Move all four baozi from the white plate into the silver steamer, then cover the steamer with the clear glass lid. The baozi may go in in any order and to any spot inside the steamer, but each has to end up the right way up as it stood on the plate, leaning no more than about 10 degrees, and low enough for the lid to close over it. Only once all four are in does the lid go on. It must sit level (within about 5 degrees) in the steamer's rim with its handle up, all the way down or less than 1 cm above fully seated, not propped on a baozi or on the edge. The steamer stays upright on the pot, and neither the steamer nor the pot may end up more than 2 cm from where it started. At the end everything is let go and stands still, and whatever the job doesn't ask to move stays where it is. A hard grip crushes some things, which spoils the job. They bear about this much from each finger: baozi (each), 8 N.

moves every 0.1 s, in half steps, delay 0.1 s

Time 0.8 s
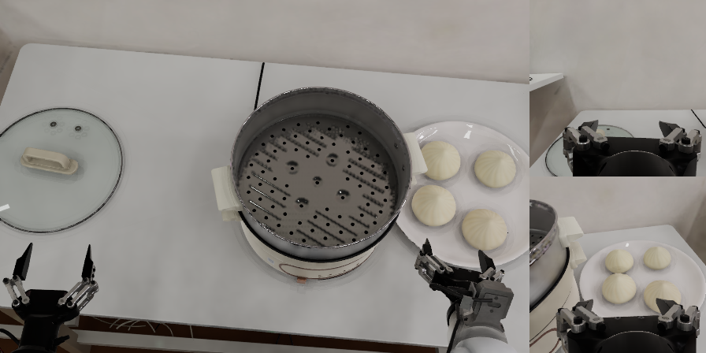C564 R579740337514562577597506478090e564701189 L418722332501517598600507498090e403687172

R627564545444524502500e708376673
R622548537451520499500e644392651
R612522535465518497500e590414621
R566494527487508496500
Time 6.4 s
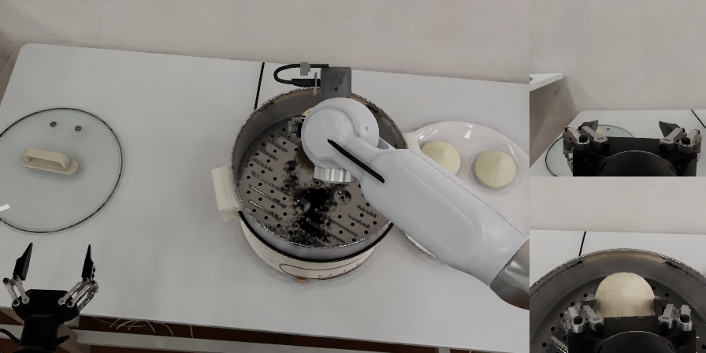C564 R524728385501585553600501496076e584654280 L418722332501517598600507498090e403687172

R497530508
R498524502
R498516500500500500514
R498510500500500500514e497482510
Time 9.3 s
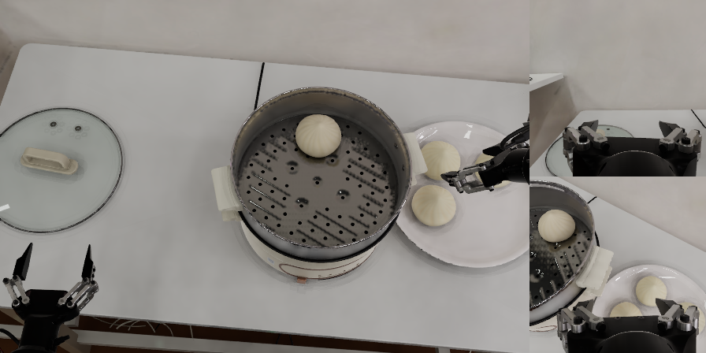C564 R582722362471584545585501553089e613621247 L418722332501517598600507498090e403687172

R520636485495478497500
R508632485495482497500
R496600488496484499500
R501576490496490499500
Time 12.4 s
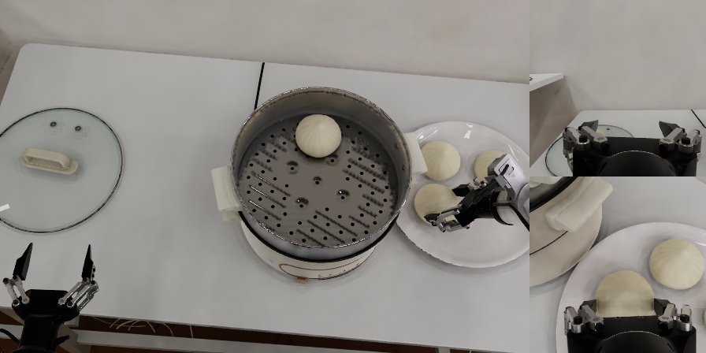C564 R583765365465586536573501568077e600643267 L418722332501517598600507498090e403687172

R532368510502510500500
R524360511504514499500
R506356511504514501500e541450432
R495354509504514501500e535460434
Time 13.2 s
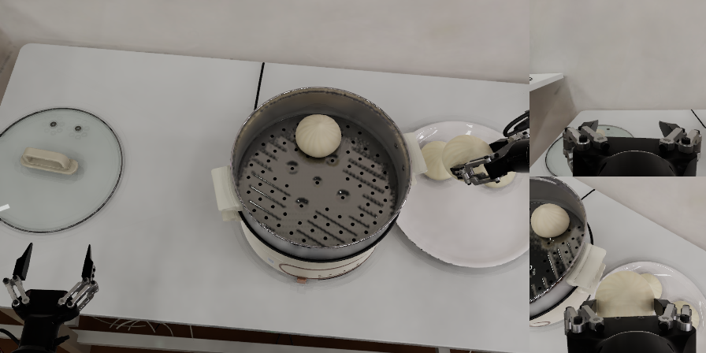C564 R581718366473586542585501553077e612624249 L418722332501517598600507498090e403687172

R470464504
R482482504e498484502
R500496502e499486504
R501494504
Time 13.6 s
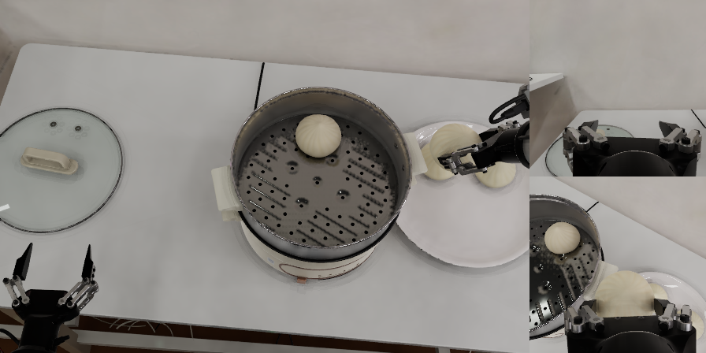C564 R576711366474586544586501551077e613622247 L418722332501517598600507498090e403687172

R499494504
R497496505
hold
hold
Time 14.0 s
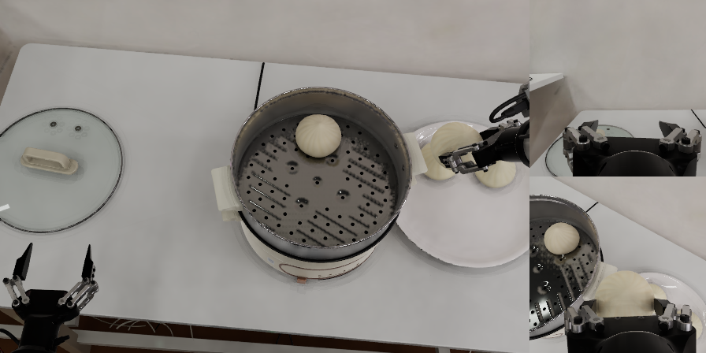C564 R576711366474586544586500551077e613621247 L418722332501517598600507498090e403687172

hold
hold
R474500502500504500500
R446500502500506500500
R397502498498508502500
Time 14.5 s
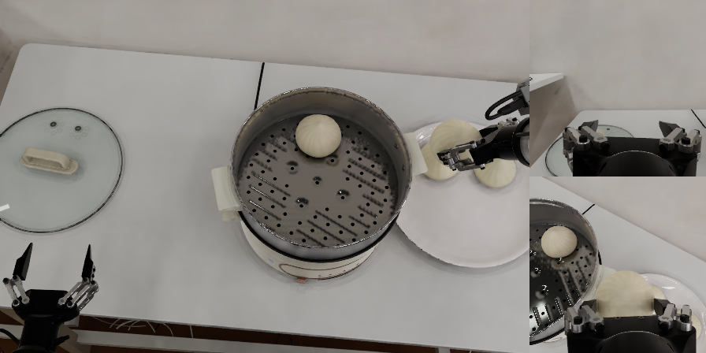C564 R574710367475586545588500548077e612620249 L418722332501517598600507498090e403687172

R377502499498510500500e478476545
R361498499500508498500
R357498502500510500500
R352504499498510502500
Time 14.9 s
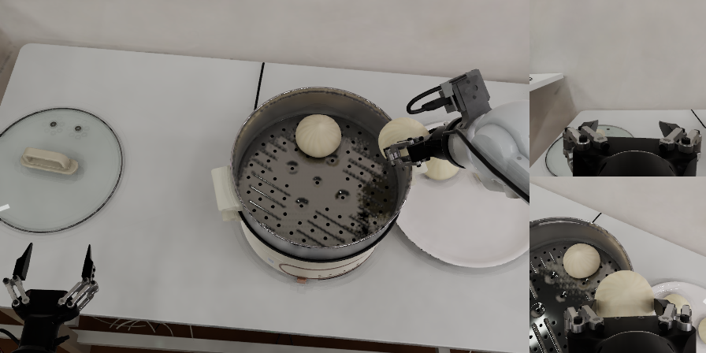C564 R552710368480586548592500538077e608618257 L418722332501517598600507498090e403687172

R354508498498508500500e447490582
R358522498498508500500e436492588
R365532499500510498500
R383552498
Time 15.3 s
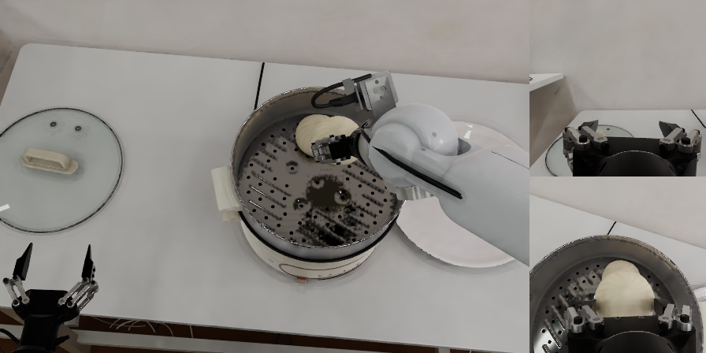C564 R526712370485585550596500528077e598618272 L418722332501517598600507498090e403687172

R394568495
R431574498
R451576497
R473568496
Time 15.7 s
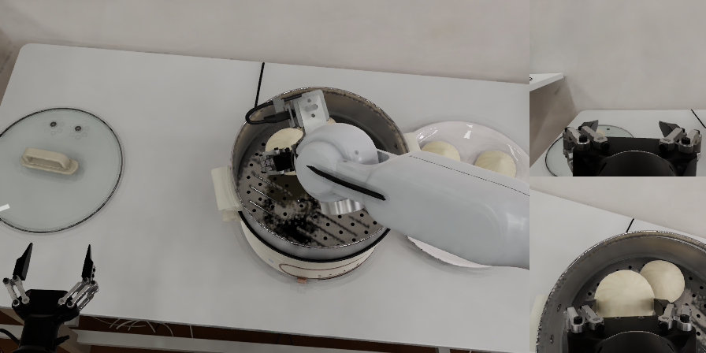C564 R509724370486585550596500527077e587624284 L418722332501517598600507498090e403687172

R483560494
R492542497
R495530497
R496518499500500500512
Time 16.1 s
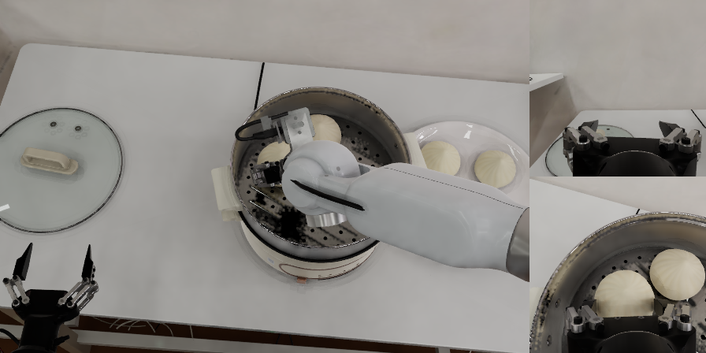C564 R506733370486586549596500527077e583629287 L418722332501517598600507498090e403687172

R498512498500500500512
R498506498500500500509
R500504498
R500504498
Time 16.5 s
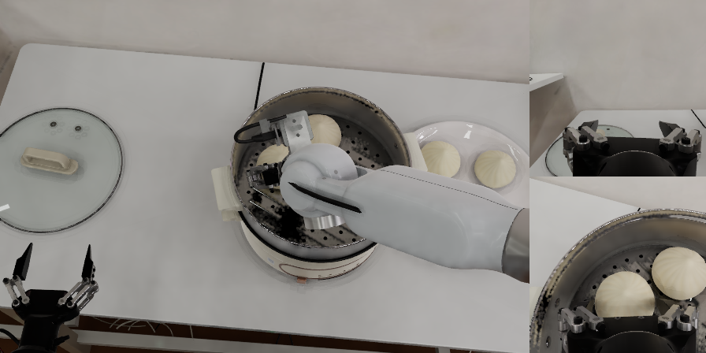C564 R505735370486586550596500527089e583630287 L418722332501517598600507498090e403687172

R500504498
R500504498
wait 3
R506478499
R510454501
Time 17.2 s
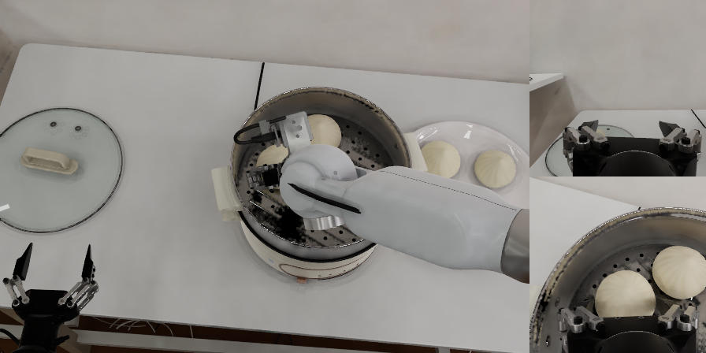C564 R505735370486586549596500527089e583630287 L418722332501517598600507498090e403687172

R525414505500506502500
R540388509500512502500
R571390514502518500500
R595404515504520499500
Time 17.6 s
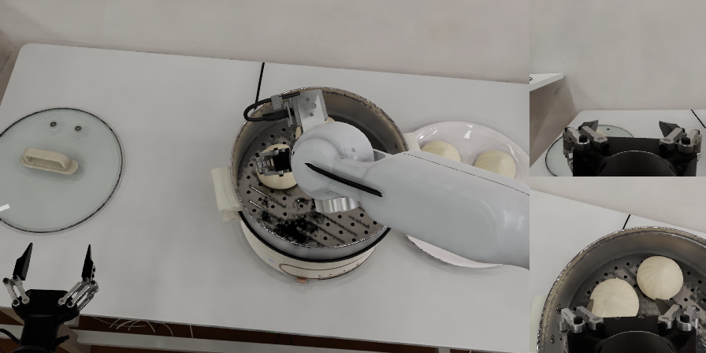C564 R512720370489586549598500522089e588623283 L418722332501517598600507498090e403687172

R619442512502520502500
R631468512502520502500
R641488511500520500500
R641494511500518500500
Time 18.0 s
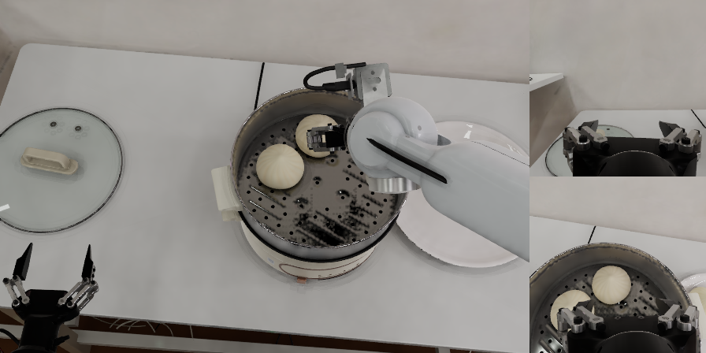C564 R534710372495586551600500509089e597618273 L418722332501517598600507498090e403687172

R641500511500520500500
R641504511500522500500
R637518509500520500500
R635530509500520500500
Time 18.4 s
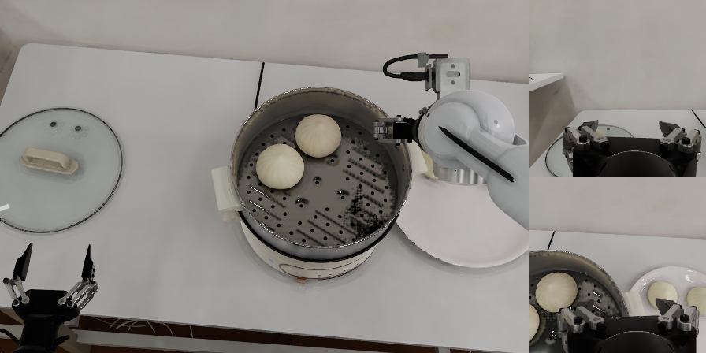C564 R560710374502586551600500496089e604619263 L418722332501517598600507498090e403687172

R630552504500522500500
R624566503500522500500
R611584499498520500500
R603592500498520500500
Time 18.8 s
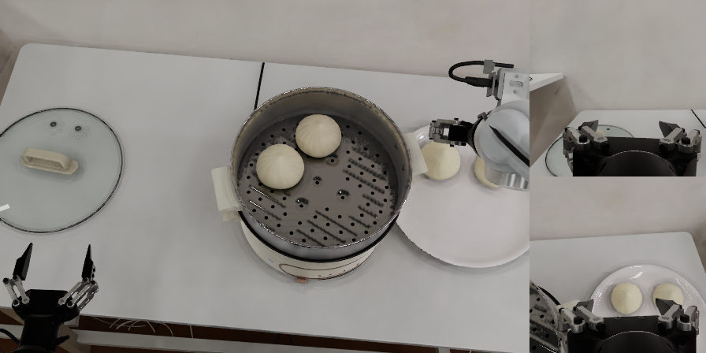C564 R585720377509585552598501482089e607623260 L418722332501517598600507498090e403687172

R591604499498518500500
R583610500498518500500
R570604498496516499500
R560594498496514499500
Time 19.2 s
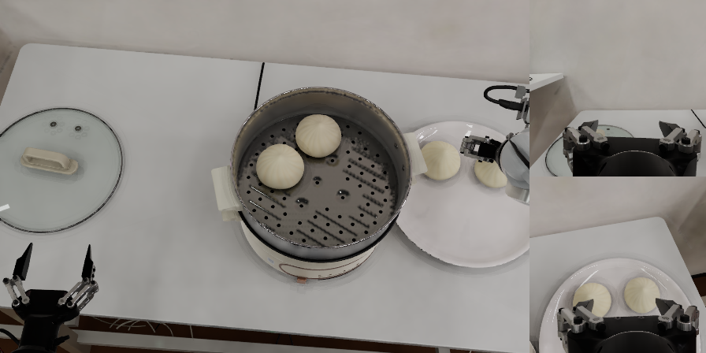C564 R603739378515585550595501469089e605630262 L418722332501517598600507498090e403687172

R542570500498510500500e486548514
R530552498498508500500e489540508
R512528498
R500510500
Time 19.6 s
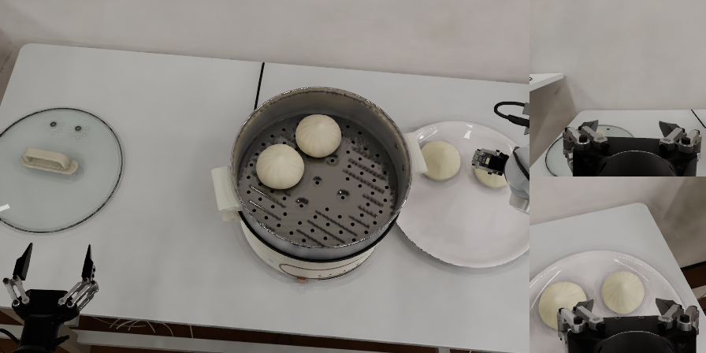C564 R612752377519586547593500463089e602638266 L418722332501517598600507498090e403687172

R496500503
hold
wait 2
R504522512
R509546523
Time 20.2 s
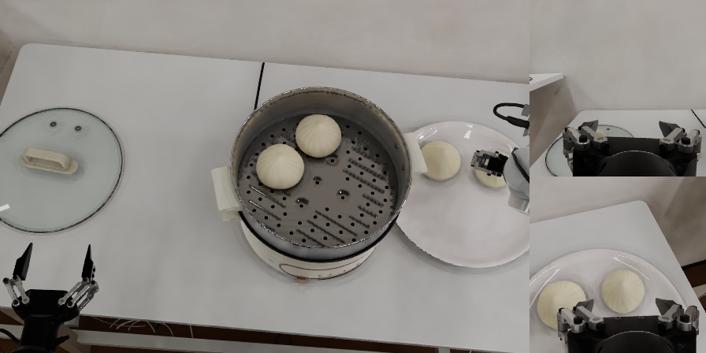C564 R612753378519586547593500463089e601640267 L418722332501517598600507498090e403687172

R510558525
R508560525
R507552521
R504546516
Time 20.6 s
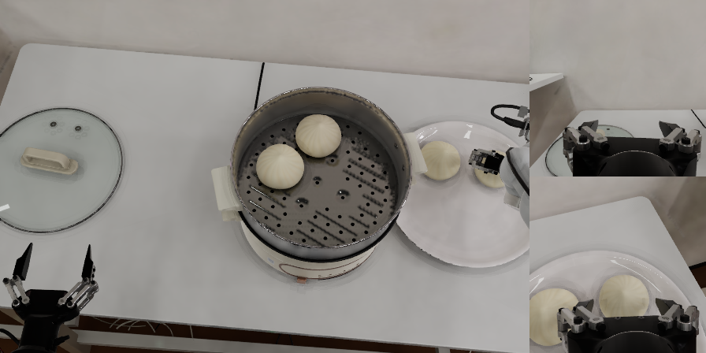C564 R615762384519586548593501462089e595646273 L418722332501517598600507498090e403687172

R502534512
R501526508
R501516504500498500482
R500510500500498500482
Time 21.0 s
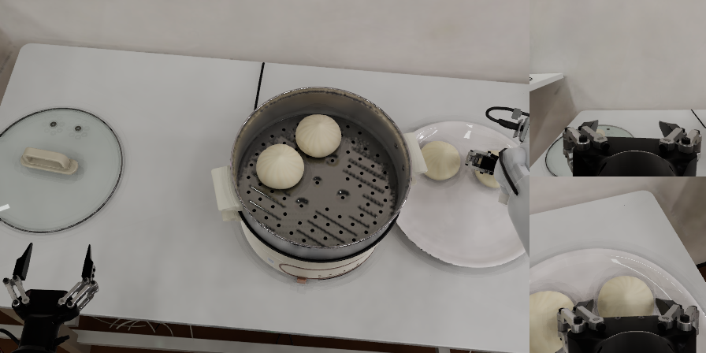C564 R615768386518586548593501463087e589652277 L418722332501517598600507498090e403687172

R502504498500500498487
hold
R499482496
R499460496
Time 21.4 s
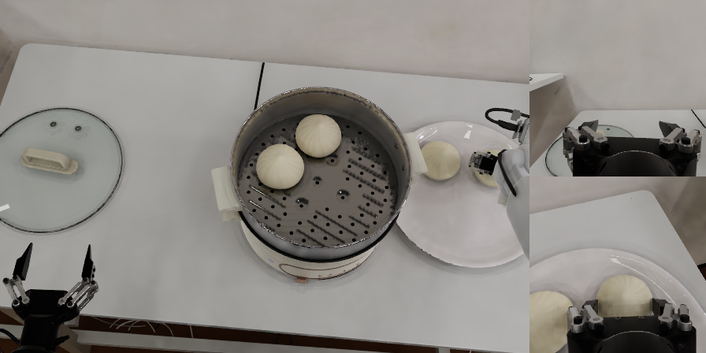C564 R615768386519586548593501463072e589651277 L418722332501517598600507498090e403687172

R498416500
R499382504
R491360505
R488356504
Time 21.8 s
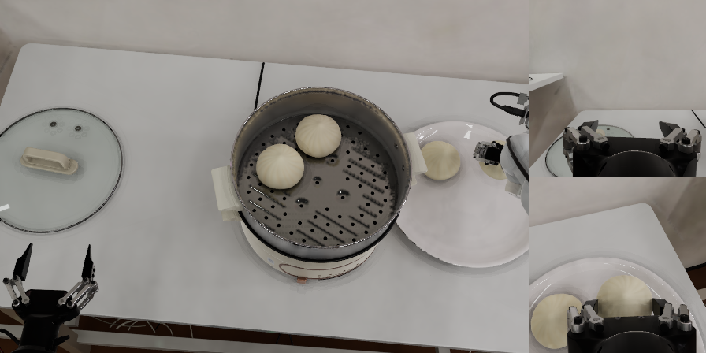C564 R613753385519586547593499463072e596642272 L418722332501517598600507498090e403687172

R476358501502498502500e542444456
R467360499e534450457
R451370497
R436380493
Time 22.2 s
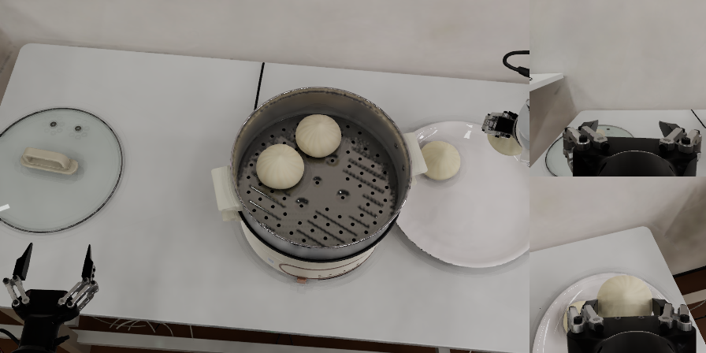C564 R608728383519587546593500463072e603631265 L418722332501517598600507498090e403687172

R436408493
R443430494
R471464496
R490482501
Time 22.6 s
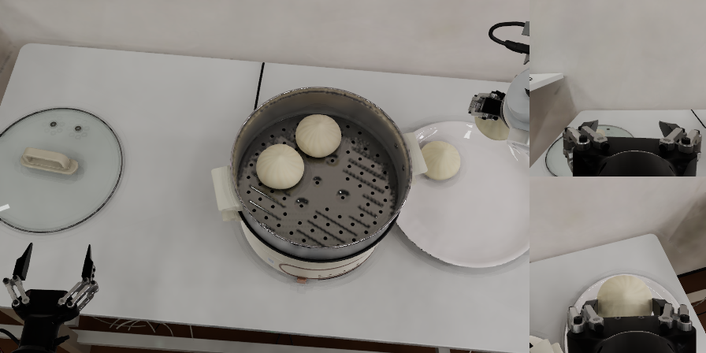C564 R596712381518586547593500464072e606625262 L418722332501517598600507498090e403687172

R504494499
R504496499
R502496502
R502494502
R502496500
